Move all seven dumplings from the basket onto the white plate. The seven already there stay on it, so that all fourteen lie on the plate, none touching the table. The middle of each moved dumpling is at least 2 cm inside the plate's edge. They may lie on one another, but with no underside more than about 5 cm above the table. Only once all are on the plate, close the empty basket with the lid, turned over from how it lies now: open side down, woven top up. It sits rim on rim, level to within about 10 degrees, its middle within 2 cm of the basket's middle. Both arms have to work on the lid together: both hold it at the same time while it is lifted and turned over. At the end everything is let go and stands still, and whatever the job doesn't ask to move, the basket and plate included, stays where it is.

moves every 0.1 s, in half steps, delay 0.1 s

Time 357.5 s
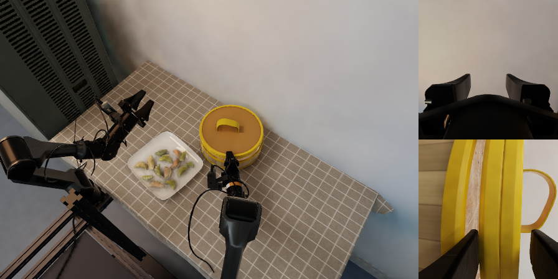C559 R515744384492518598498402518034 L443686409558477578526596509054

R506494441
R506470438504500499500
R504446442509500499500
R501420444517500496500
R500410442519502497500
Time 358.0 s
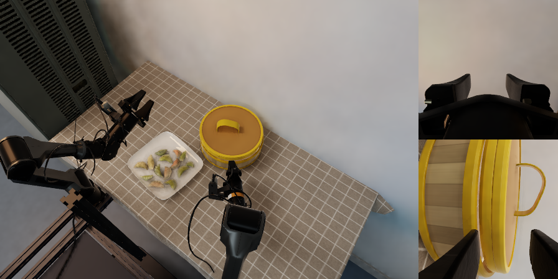C559 R517739372494520598499402520034 L443686409558477578526596509054

R500436461518500498500
R499464481513500498500
R498484494509498499500
R496490498507498500500
R496490498507498500500
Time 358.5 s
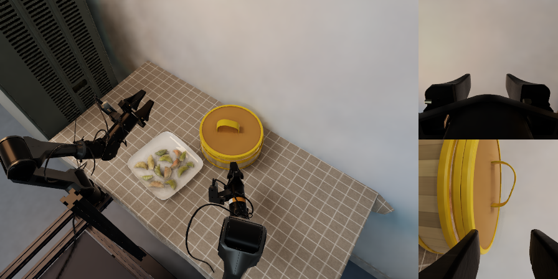C559 R517731366496516599498401515034 L443686409558477578526596509054

R496492498507498500500
R497496499506498501500
hold
hold
hold
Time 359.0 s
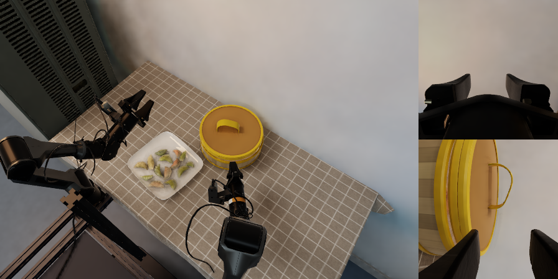C559 R517730366495514599497401514034 L443686409558477578526596509054

hold
hold
hold
hold
hold
hold
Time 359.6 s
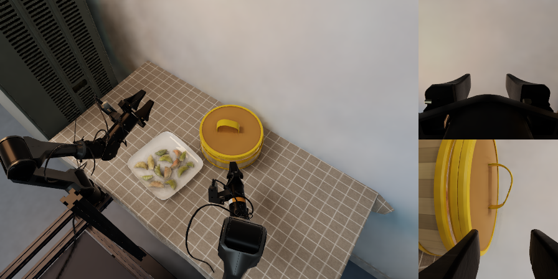C559 R517730366495514599498401514034 L443686409558477578526596509054

hold
hold
hold
hold
hold
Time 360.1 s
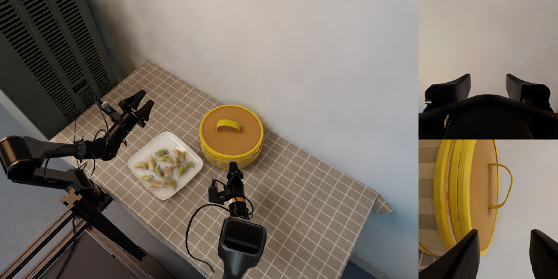C559 R517730366495514599498401514034 L443686409558477578526596509054

done
